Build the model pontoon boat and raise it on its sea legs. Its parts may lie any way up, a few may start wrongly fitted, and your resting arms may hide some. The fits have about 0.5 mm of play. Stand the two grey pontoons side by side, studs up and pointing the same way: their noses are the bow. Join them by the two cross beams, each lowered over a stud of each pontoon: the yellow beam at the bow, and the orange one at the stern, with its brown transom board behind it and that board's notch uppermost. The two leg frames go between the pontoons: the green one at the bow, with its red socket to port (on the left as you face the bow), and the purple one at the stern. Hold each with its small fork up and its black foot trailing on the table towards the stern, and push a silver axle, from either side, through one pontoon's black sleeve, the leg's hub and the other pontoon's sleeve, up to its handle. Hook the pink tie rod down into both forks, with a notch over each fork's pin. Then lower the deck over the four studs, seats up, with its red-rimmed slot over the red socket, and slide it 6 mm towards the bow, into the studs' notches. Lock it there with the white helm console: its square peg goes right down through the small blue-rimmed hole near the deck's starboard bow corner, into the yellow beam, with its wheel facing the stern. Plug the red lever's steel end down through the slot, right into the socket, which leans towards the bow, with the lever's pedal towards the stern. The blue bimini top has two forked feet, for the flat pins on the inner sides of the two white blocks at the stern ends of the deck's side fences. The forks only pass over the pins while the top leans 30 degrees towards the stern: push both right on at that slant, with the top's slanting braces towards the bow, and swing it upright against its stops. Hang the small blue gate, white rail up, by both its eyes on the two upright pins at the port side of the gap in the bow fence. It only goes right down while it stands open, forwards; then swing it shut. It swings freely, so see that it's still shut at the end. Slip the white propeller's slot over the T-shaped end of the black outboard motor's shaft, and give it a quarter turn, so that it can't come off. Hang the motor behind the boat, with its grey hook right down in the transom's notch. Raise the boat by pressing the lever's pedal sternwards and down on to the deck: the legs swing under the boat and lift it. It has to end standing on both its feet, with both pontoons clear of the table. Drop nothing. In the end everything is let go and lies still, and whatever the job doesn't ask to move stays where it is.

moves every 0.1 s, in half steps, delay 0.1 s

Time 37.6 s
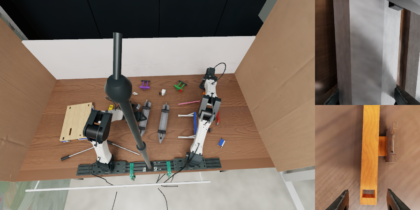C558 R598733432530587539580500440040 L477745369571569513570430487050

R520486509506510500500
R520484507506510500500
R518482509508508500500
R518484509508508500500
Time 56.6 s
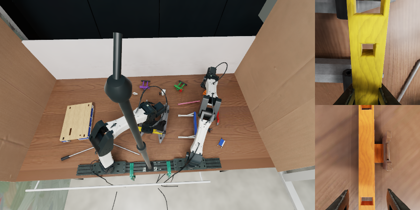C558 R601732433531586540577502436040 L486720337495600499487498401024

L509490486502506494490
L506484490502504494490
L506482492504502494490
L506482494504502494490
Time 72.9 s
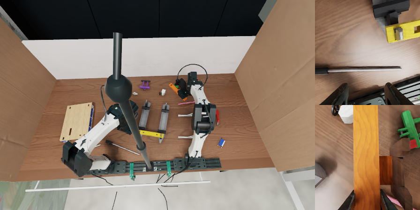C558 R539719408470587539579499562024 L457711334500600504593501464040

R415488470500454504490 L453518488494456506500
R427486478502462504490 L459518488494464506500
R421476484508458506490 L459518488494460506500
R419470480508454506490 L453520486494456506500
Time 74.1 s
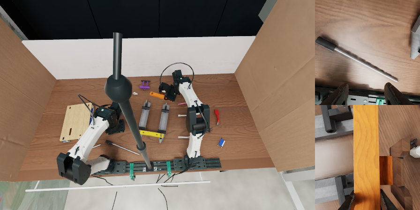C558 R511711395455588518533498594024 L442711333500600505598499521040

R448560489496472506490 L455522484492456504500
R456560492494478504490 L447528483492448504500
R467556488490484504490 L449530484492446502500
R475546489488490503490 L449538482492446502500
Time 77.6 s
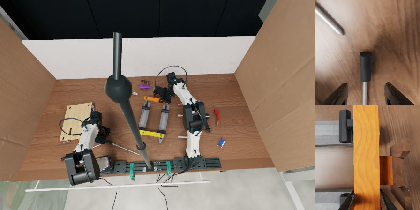C558 R504718393450586509518500598024 L416736329499600502533499594040

L498508492
L498508494
L498508494
L498508494
L498508494
L498508494
L498506494
L500504496
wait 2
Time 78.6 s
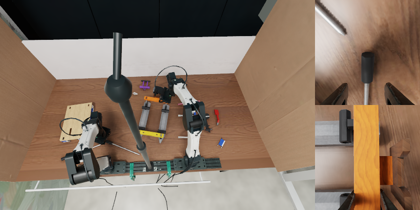C558 R504718393450586509518500598023 L415737328499600501533500594040

R498518494498500496490
R498538490496498494490
R499542488494498494490
R503538488494500494490
R506526494496500494490
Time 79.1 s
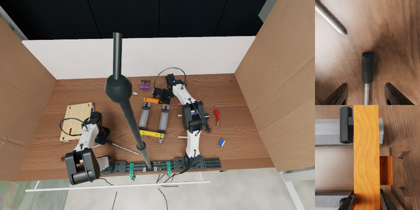C558 R502722392451587508517501599023 L416737328499600500533500594040

R506524494496500494490
R504528494496500494490
R506536492494500494490
R506540490496500494490
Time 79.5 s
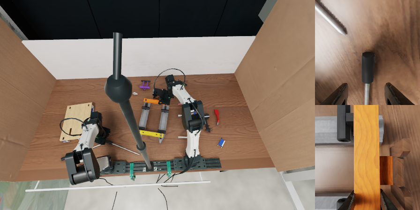C558 R502724393451587508517501599023 L416737328499600500533500594040

R506542490496500494490
R504536490
R504526490
R504524490
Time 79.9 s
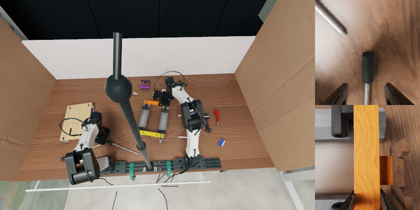C558 R503729393452587508517501599023 L416737328499600500533500594040

R504526490
R506530490
R507536488498502494490
R507538488496502494490
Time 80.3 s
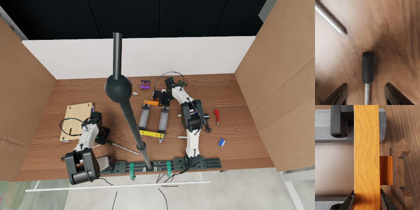C558 R502729393451587508517500599023 L416737328499600500533500594040

R509538488494502494490
R509538488492502494490
R509538488492500494490
R509538488492502494490
R509538488492502494490
R509538488492502494490
R509538488492502494490
R509538488492502494490
R510514496496502498490
R512490505502504502490
R516492505500506498517
R516496505500508496517
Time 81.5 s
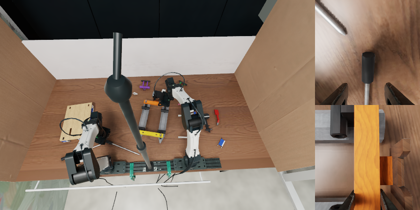C558 R502729393450586510517499599024 L416737328499600500533500594040

R526468501500504498513
R538442496502502502500
R548416500506502502500
R550394508512502505500
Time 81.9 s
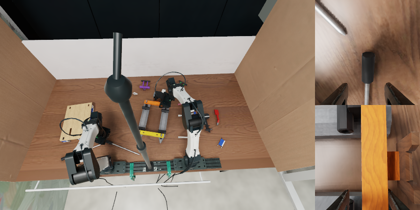C558 R505728390451587505517504598039 L416737328499600500533500594040

R517400527518516505500
R486418541520530505500
R470436547516544507500
R462442544512552507500
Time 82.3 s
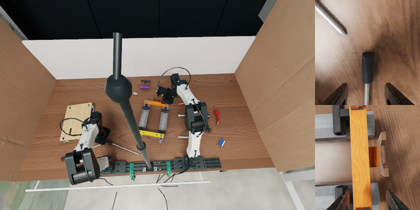C558 R507719395449585514524499597039 L416737328499600500533500594040

R464442542508558506500
R470446539506562506500
R472456541506564506500
R474460543508566506500
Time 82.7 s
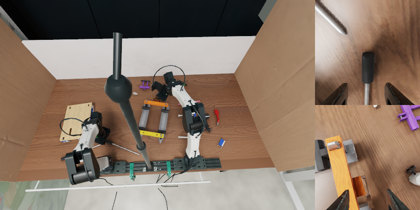C558 R498715402450581530545495589039 L416737328499600500533500594040

R476466543506566506500
R480474543506568506500
R480478549506568506500
R479484553506568506500
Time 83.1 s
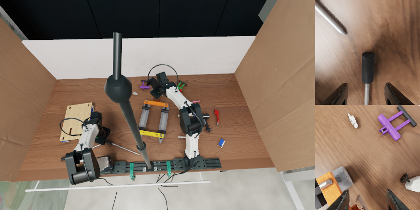C558 R490711408457578545567494574039 L416737328499600500533500594040

R479490559508568506500
R481490559508568506500
R481490561510570506500
R481490561512570507500
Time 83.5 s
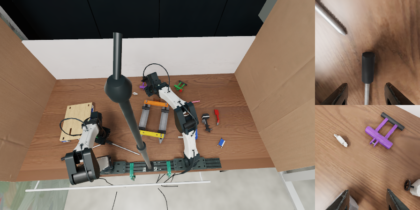C558 R482712414467576557584496554039 L416737328499600500533500594040

R483512559514568507500
R485534555514566507500
R498534544510554504500
R502540540510548502500
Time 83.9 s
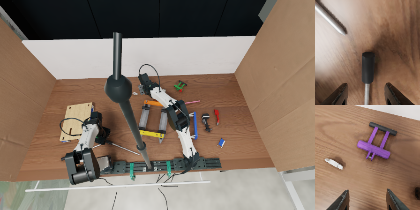C558 R475718421481573566595498530039 L416737328499600500533500594040

R500536542514546505500
R494538542516544505500
R499530530512536503500
R503524526510532502500
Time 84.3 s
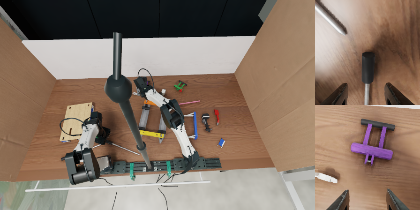C558 R472728426492572569599499513039 L416737328499600500533500594040

R505512528512530503500
R503508528514528503500
R503510522512524501500
R503508518510522500500
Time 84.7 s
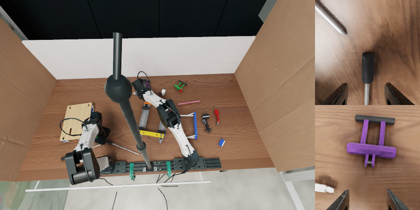C558 R471734428497571571600500504039 L416737328499600500533500594040

R505502518510520500500
R507496518510518500500
R507496518510518500500
R505498516510518498500
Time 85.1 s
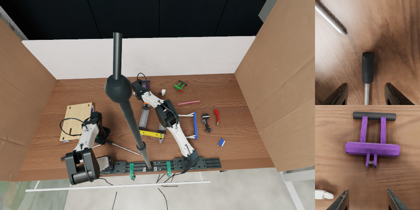C558 R470738429500570572600501499039 L416737328499600500533500594040

R505500514508516498500
R508498510508514498500
R510492510506512498500
R512488511506512496500
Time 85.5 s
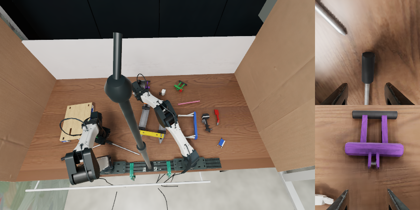C558 R469740430502569572600502496039 L416737328499600500533500594040

R512486511506510496500
R512488509508510496500
R512488509506510496500
R514488507506510496500
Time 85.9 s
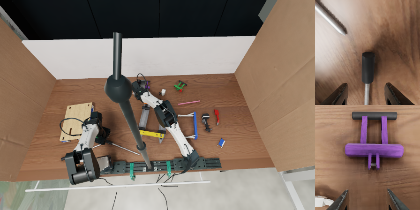C558 R469739431502569572600502495039 L416737328499600500533500594040

R512488507506510496500
R512488507506510496500
R512488509506510496500
R512488507506510496500
R512488507506510496500
R512490507506510496500
R512488507506510496500
R512490507506510496500
R512490507506510496500
R512490507506508496500
R512490507506508496500
R512490507506508496500
R512490507506508496500
R512490507506508496500
R512490507506508496500
R512490507506508496500
R510490506506508498500
R506492504504506498500
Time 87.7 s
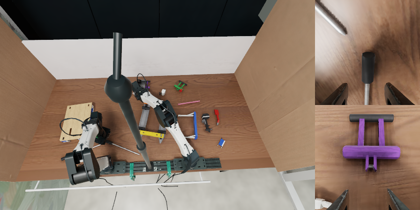C558 R470739431504568573600501494039 L416737328499600500533500594040

R504494502
R502496502
R500496502
R500496502
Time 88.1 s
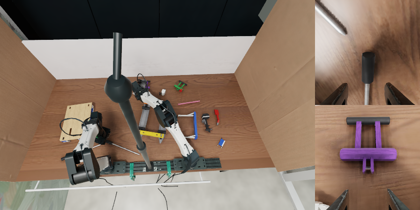C558 R471739431506567574600500492039 L416737328499600500533500594040

R507520518498502500500 L500526496498504502500
R512540533496500500500 L502548492496508502500
R520554539492500500500 L505558484492510502500
R523546529492500498500 L505540486494510502500
R522532533 L502532490496506500500
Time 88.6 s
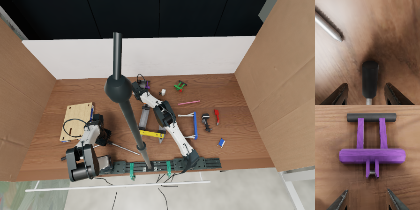C558 R471746435506569572600500492039 L415745327498600499535502594040

R514518535 L500532496
R508516534 L500534494
R513520529 L498528492
R515520525 L498522494498500500500
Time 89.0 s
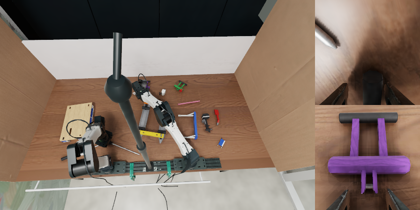C558 R471748439506568573600500491039 L415750327498600499536502593040

R515514519 L500516496
R509506512498498500500 L500508504502498500500
R502496506500498502500 L502502510504498498500
R502496504 L502502510
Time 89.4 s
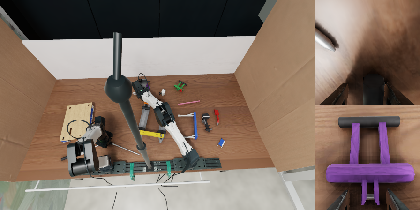C558 R471749441506567574600501491039 L415751327498600499536502593040

R504498504 L502502510
R504498504 L502502510
R504498502 L502502510
R504500502 L502502510
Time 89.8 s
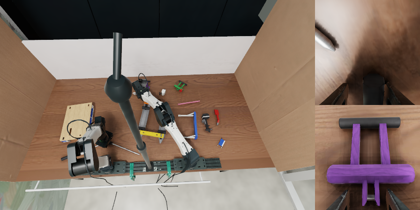C558 R471748441506567574600501491039 L415751327498600499536502593040

R504500502 L502502510
R506500502 L502502510
R506500502 L502502510
R506500502 L502502510
R506500502 L502502510
R506500502 L502502510
R506500502 L502502510
R504500502 L502502510
R504500502 L502502510
R504500502 L502502510
R506500502 L502502510
R506500502 L502502510
R506500502 L502502510
R506500502 L502502510
R504500502 L502502510
R504500502 L502502510
R506500502 L502502510
R506500502 L502502510
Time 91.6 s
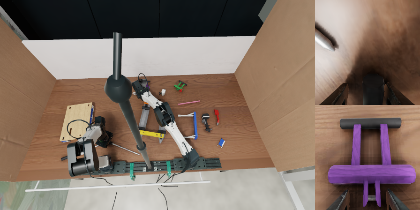C558 R470748441505567574600501492039 L415751327498600499536502593040

R506500502 L502502510
R506500502 L502502510
R506500502 L501500516504500500500
R506500502 L499498522504502502500
R506500502 L497496524504504504500
R506500502 L497496522504504504500
R506500502 L498496510
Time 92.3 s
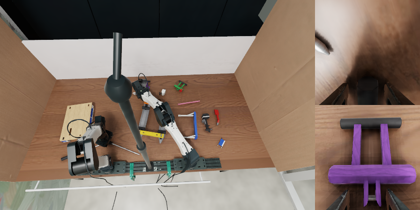C558 R470748441505567574600501492039 L415751329497600500537501593040

R506500502 L498498502500500502500
R506500502 L498498500
R506500502
R506500502
R506500502
R506500502
R506498502
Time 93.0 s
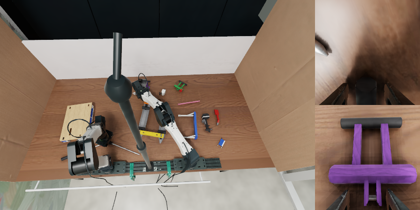C558 R470748441505567574600502492039 L415751329497600500537501593040

R506500502
R506498502
R508500502
R508500502
R506500502
R508500502
R508498502
R508500502
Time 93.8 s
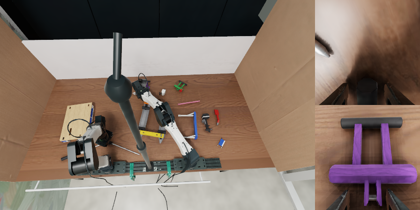C558 R470748441505567574600502492039 L414751329495600500537502593040

R508498502
R508500502 L504498502
R508500502
R508500502 L502498502
R508500502 L502500502
R506500502 L504498504
R506498502 L504498502
R506498502
R506498502 L502498504
R506498502 L502500504
R504498502 L502498502
R506498502 L504500502
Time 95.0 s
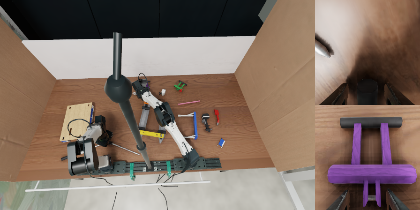C558 R471749441505568574600502492039 L414751329495600500537502593040

R504498502 L508502496502498494500
R504498502 L512504493500494492500
R504498502 L517506487501492488500
R504498502 L519508485499492488500
R504498502 L514504493500496490500
R504498502 L508500502500500494500
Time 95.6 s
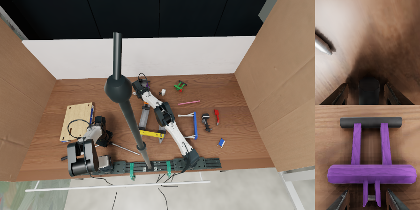C558 R471749441505568574600501492039 L415751328496600501535501594040

R504498502 L506500502
R504498502 L506500502
R504498502 L506500502
R504498502 L506500502
R504498502 L506500502
R504498502 L506500502
R504498502 L506500502
R504498502 L504500502
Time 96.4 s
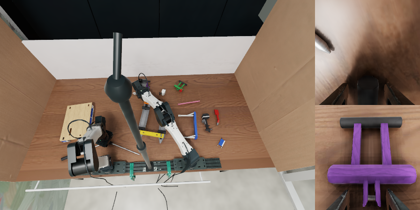C558 R471749441505568574600501492039 L415751328497600501535500594040

R504498502
R504498502
R504498502
R504498502
R504498502
R504498502
R504498502
hold
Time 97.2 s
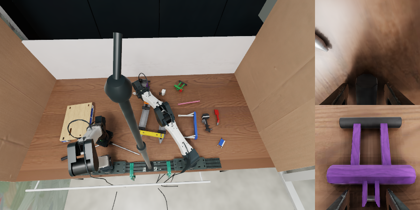C558 R471749441505568573600501492039 L416751328498600501535500594040

hold
hold
hold
R500498500500500500461 L500500502502500502460
R500498500500500500461 L500500502500500502460
